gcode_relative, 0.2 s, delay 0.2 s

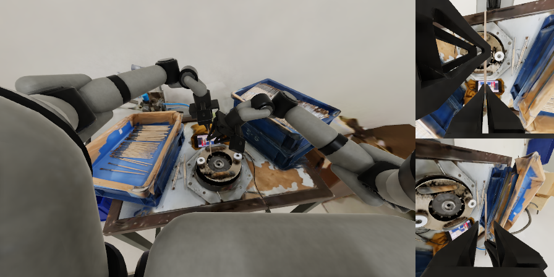R 419 45 242, -3 62 -79, -10 78 62, 29. L 486 63 242, -14 -16 -98, -7 99 -15, 3. Base. Camera 66 60 607, 70 1 -71, 1 -100 0

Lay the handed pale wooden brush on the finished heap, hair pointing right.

T1 G91 G1 X0.0 Y0.0 Z0.0 A0.0 B0.0 C0.0 S30.0
T2 G91 G1 X1.0 Y1.1 Z-0.9 A-0.1 B0.1 C0.2 S0.0
